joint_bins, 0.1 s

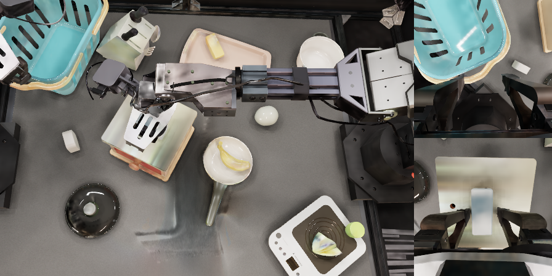R joints -3 35 -27 -6 74 25, 53 79 125, 8 15 -99, 89 -45 0, 40. L joints 43 -39 44 3 76 -1, 141 331 188, 12 -11 -99, -70 -71 -1, 52. Camera -183 40 781, 30 -10 -95, -4 -99 10

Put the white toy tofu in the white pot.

128 128 128 128 128 128 114 128 128 128 128 128 128 255
